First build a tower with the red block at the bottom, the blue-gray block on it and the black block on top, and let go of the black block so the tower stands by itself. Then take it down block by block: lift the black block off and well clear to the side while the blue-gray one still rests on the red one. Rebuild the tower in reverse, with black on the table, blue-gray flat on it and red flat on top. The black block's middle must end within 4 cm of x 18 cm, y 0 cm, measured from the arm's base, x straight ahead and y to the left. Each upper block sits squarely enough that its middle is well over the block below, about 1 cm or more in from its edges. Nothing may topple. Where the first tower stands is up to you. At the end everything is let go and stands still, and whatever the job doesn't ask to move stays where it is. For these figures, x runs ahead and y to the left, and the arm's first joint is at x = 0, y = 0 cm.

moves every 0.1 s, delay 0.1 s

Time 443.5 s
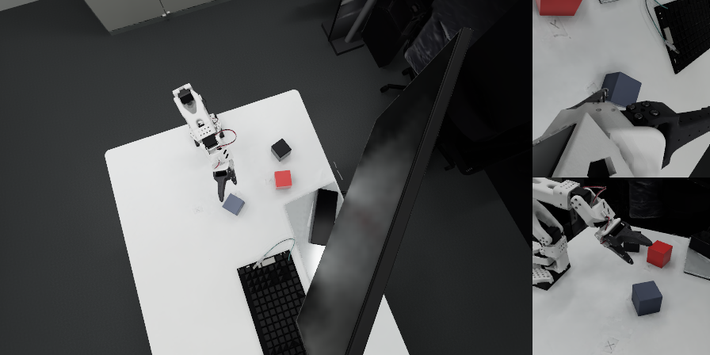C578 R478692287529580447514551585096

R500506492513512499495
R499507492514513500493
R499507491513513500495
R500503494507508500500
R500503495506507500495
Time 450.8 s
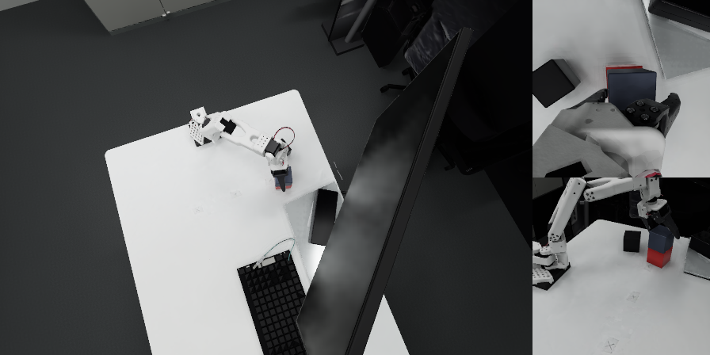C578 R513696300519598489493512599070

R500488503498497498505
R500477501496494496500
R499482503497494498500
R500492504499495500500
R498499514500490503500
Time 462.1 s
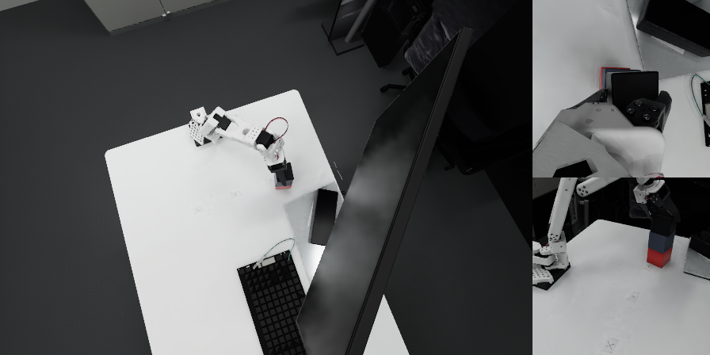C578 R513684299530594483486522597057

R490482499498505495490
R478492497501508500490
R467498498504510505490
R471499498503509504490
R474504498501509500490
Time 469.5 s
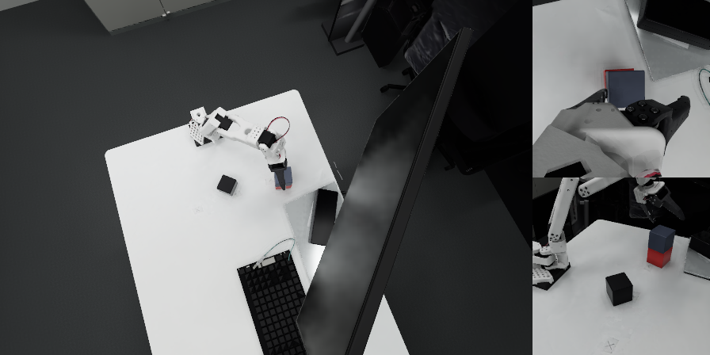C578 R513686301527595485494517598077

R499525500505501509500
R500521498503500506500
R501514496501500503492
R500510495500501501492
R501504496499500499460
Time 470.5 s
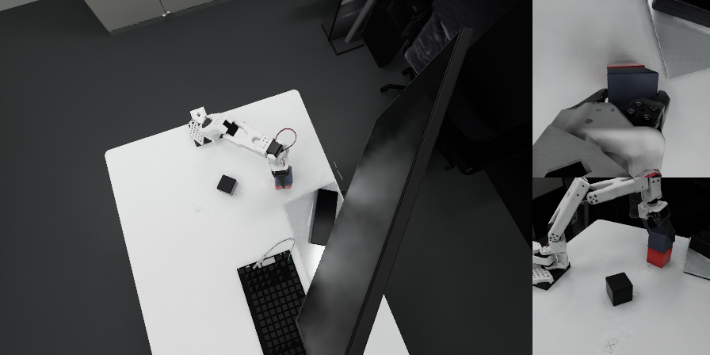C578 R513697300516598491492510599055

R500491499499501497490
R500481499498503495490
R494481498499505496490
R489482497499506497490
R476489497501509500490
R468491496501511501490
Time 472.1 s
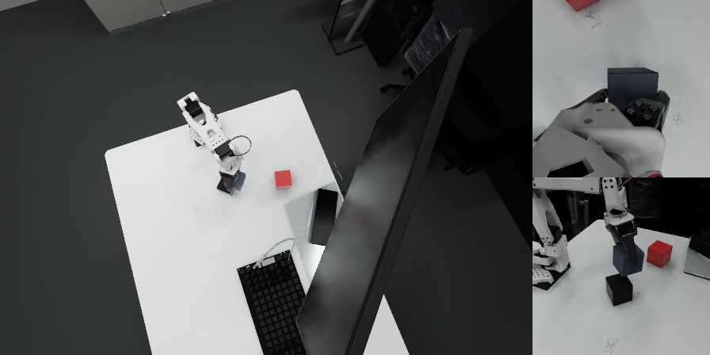C578 R478693297508599489532508594055

R490499497498503499490
R492499497497504499490
R493499498497503499490
R493499498498502499490
R494499497497503499490
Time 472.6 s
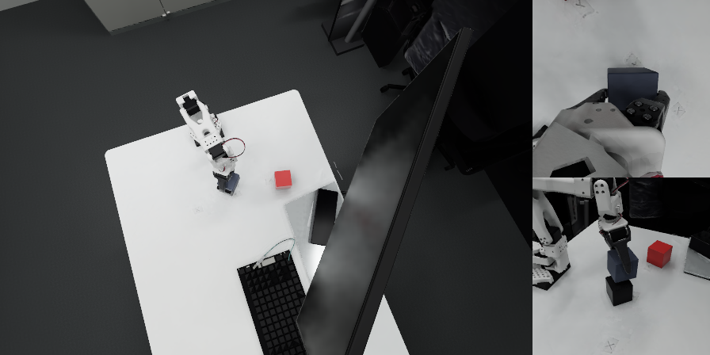C578 R473694296507599489537508593055

R494499497497503499490
R495498497497502499490
R498498498
R500497498
R501497498
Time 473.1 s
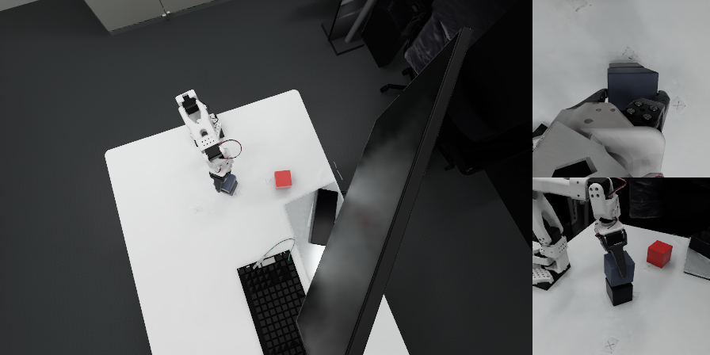C578 R471695296506599488539509591055

R501497498
R500497498
R501498498
hold
hold
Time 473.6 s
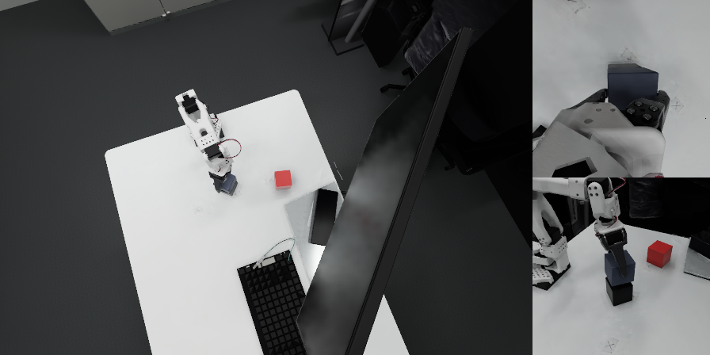C578 R471694295507599486540510591055

R499504500502500501490
R499509501505500503490
R499509501504500502490
R499506501
R500504501501500501516
R500502501502500501516
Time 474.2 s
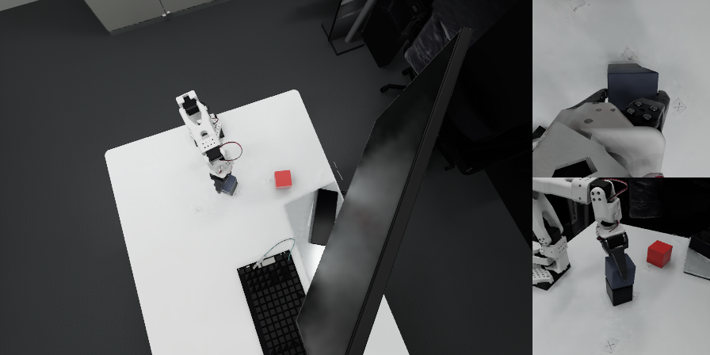C578 R471697295506599489540508591056

R500500503502500501521
R501499505501500500511
R501487504501498501505
R501475503501496501500
R504481501500496500500
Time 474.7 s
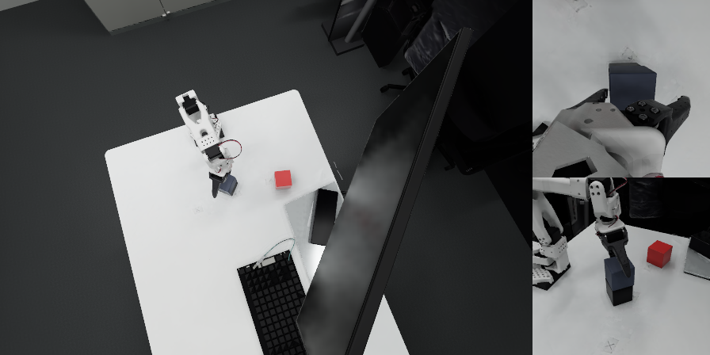C578 R471692295506599488539509592077

R507492502501496500500
R519500506502493500500
R531504507502490500500
R533506506502490500500
R532509505501490500500
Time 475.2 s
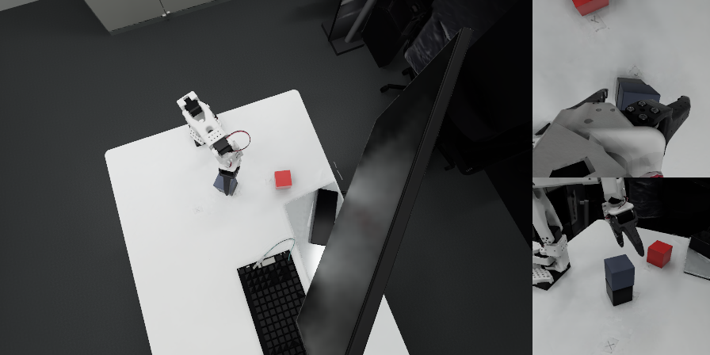C578 R480688297510599487526510596077

R533511505501489500500
R533512506501489500500
R523509505501493501500
R522510504501494501500
R527512505501492501500
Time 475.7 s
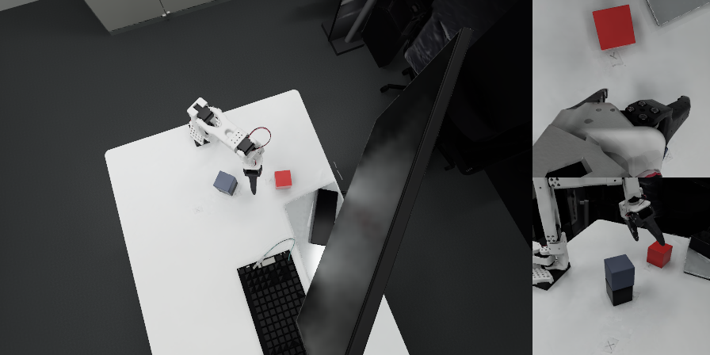C578 R496692299515598488509510599077

R526513506501492501500
R521511504501493501500
R513508503501496501500
R509508503501497502500
R510507504501496502500
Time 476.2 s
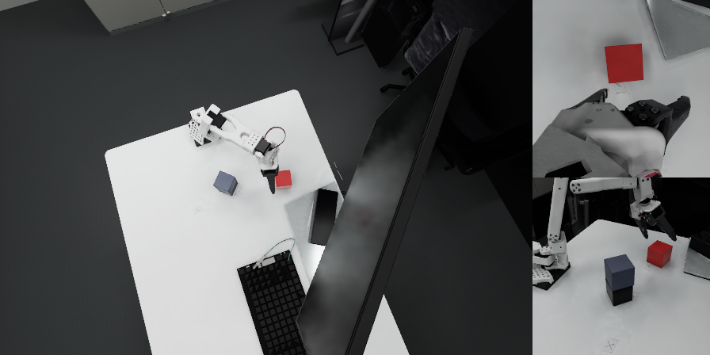C578 R507695300518598489498511599077

R509508504501496502500
R506507503501497502500
R505507503501498502500
R505507503501498502500
R506507504501497503500
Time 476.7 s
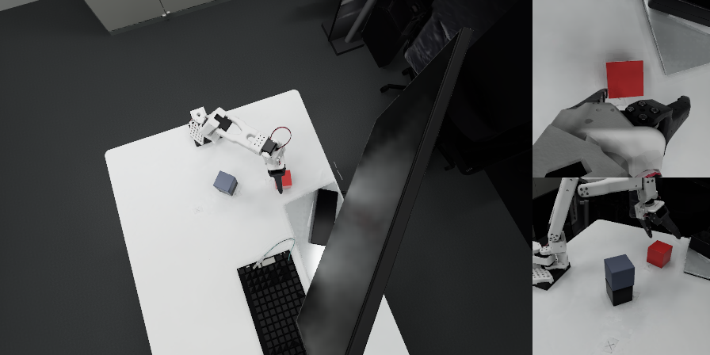C578 R512697300520597489494513599077

R505507504501497503500
R501506503502498503500
R499505503502499503500
R498505503502499503500
R498505503502500503500
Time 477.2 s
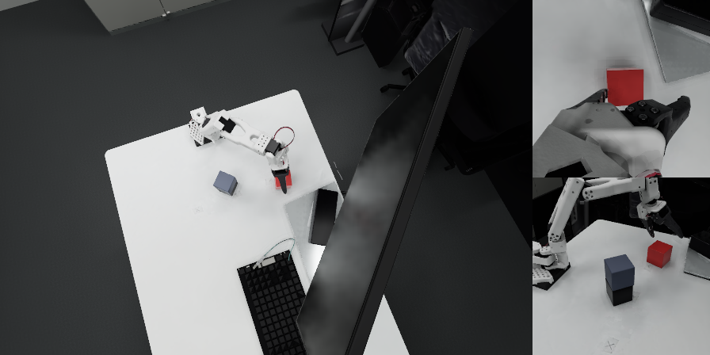C578 R514697300521597489492513599077

R498505503502500503500
R498505503502499503500
R499503502
hold
hold
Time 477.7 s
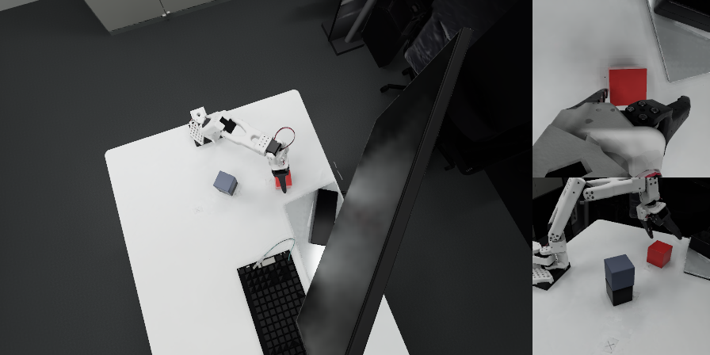C578 R514698301518598490491512599077

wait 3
R500511500
R500522500
R499524500
R500520498
R501515496499500499492
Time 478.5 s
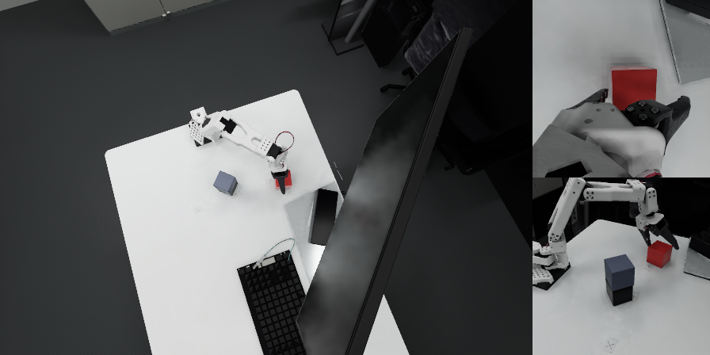C578 R513706301517598491491511599077

R500512495500501500492
R500505497500501500460
R500501497499500499460
R500500498499500499460
R500501499500500499460
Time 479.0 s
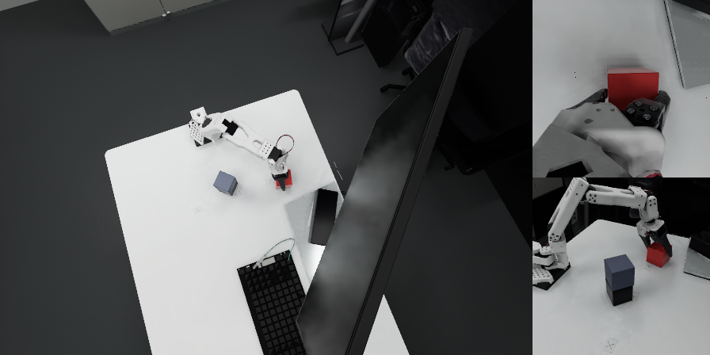C578 R514710301517598491490511599056

R500501499500501499460
R500501499500501499460
R500490499
R499480499500503499490
R490469497500507498490
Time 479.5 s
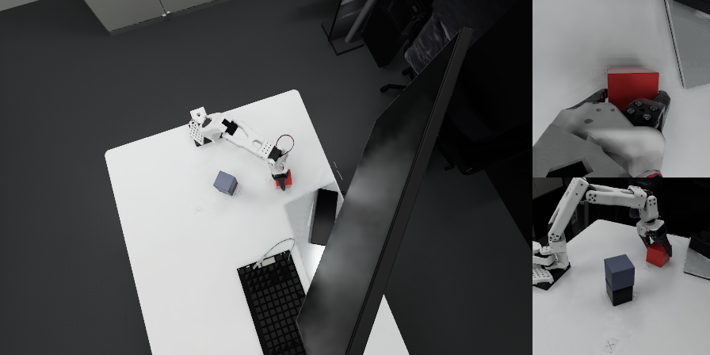C578 R513709301516598492489510599056

R482458495499511496490
R473457494499513496490
R468459495499513497490
R465461494498514496490
R464463494496513495490
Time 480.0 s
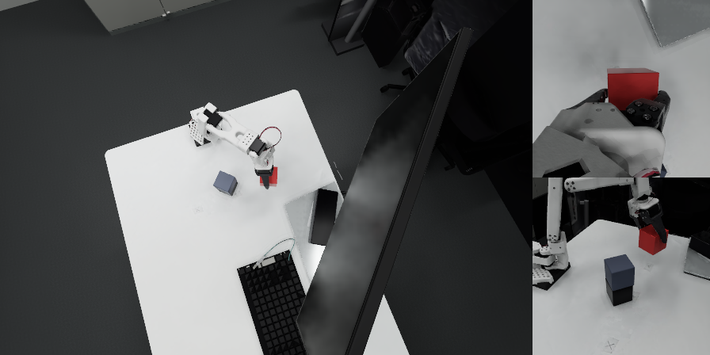C578 R501690299516598488508511599056

R466471495494512494490
R469477495492510493490
R473482496493508495490
R474488497494507497490
R475494497496507499490
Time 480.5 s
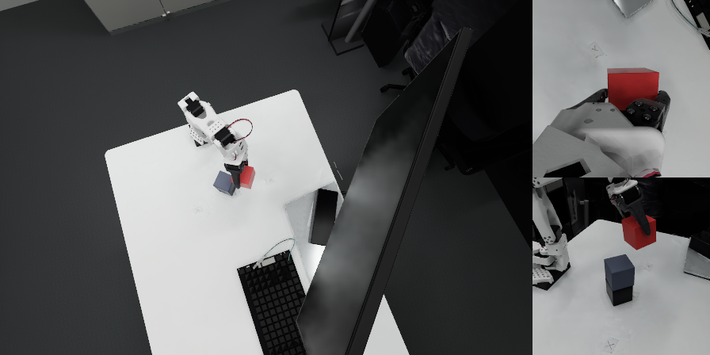C578 R484679296521595476529517594056

R478496497497506500490
R482496498497505500490
R488497499498503500490
R492501500500502501490
R493503500502502501490
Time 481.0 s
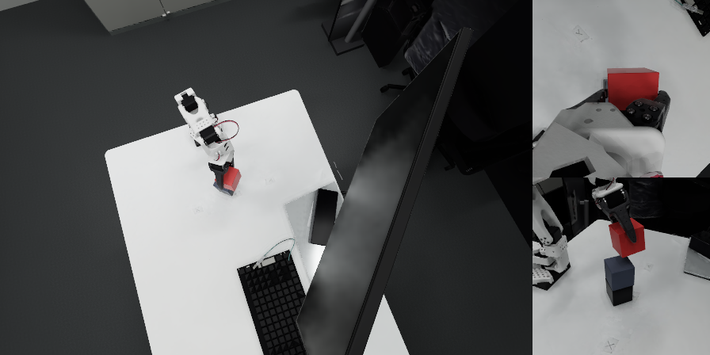C578 R475678295517594472536520591056

R493503500502503502490
R494503500502502501490
R494504500502502502490
R495503499502502502490
R495503499502502501490
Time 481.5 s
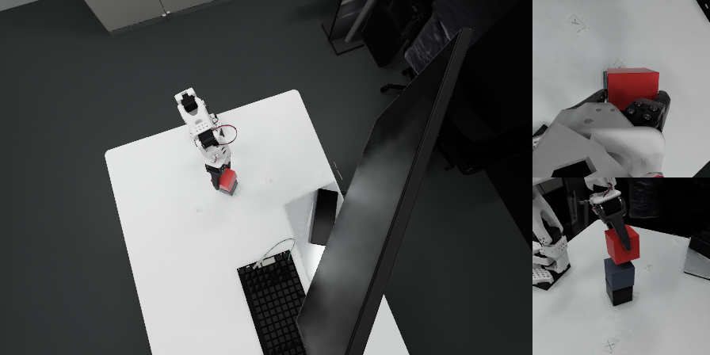C578 R472681295513596475539518590056

R497501500
hold
hold
hold
R498504500503500502490
R498510502507500503490
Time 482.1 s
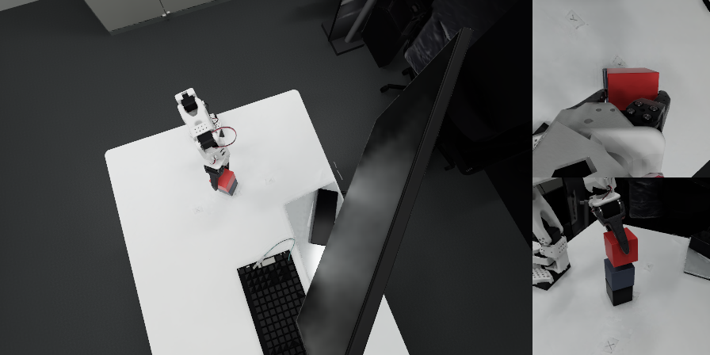C578 R471682294512597477540516590056

R499508502505500502490
R500505501
R500502500500500500515
R500500500500500500515
R501499502500500500520
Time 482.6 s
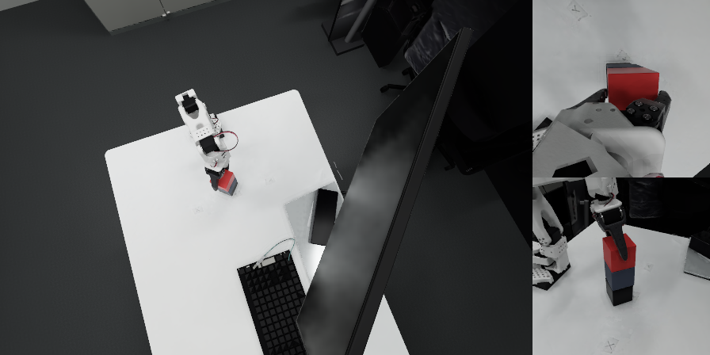C578 R471684295509598483540512591062

R502497504500500499511
R502489502494500496506
R501481500488500494500
R500482502488500494500
R500484504490500494500
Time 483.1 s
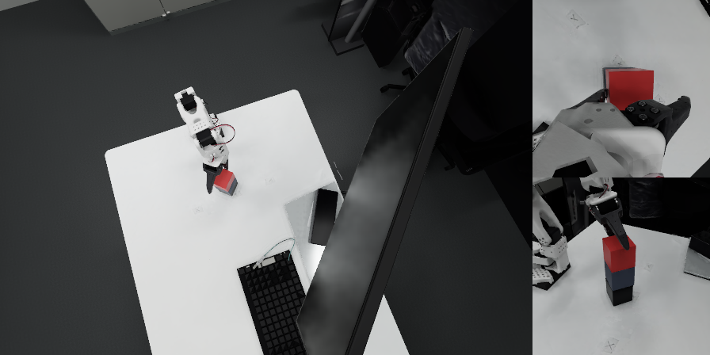C578 R471680295514595473540519589077

R499483506489500493500
R498482507488500493500
R498482508487500492500
R498482508487500492500
R499490505493500495500
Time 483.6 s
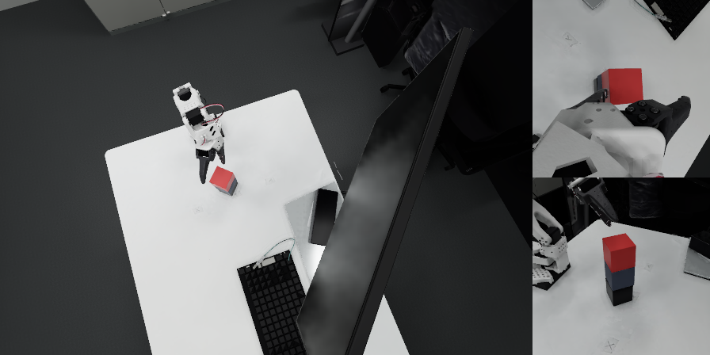C578 R470670298525584452543534583077

R500497502
hold
hold
hold
hold
hold
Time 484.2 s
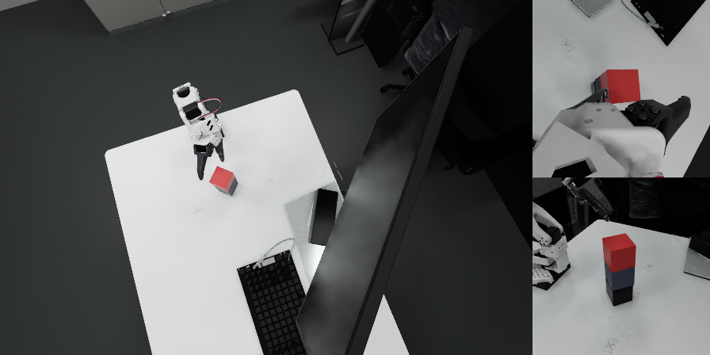C578 R470669298527582449544536582077

hold
hold
hold
hold
hold
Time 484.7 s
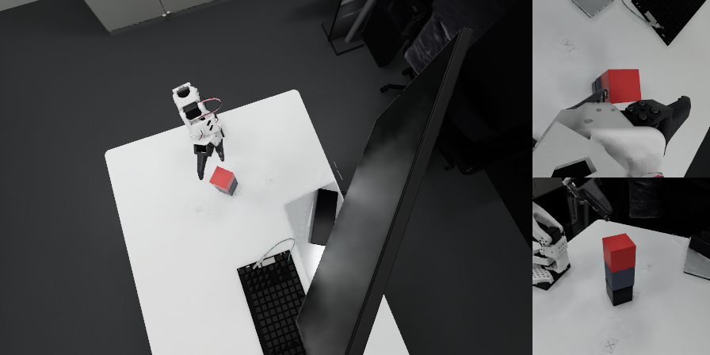C578 R470669299527582449544536582077

hold
hold
hold
hold
hold
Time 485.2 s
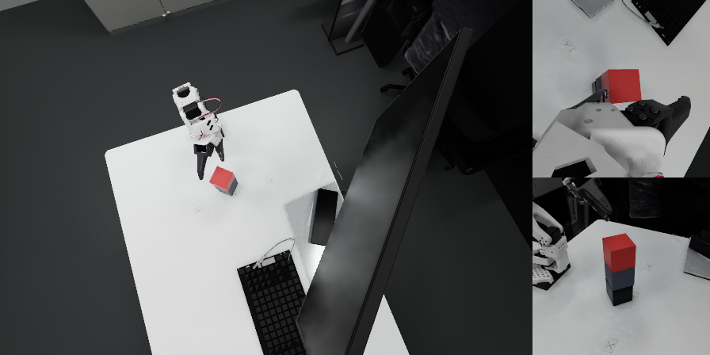C578 R470669299527582449544536582077

done
